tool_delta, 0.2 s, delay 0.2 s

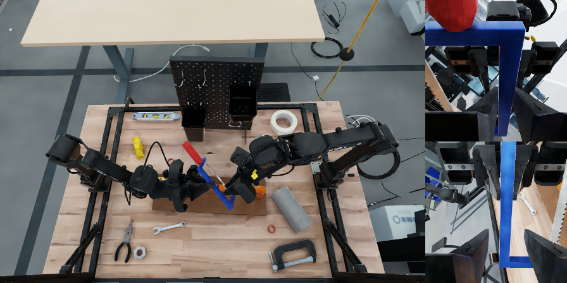R 24 722 204, -77 56 -32, 18 66 73, 35. L -26 721 217, 96 -29 2, -18 -66 -73, 13. Camera 1029, -3 89 45, 100 3 0

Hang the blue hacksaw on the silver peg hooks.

R499501492500500500501 L500500500500500500487
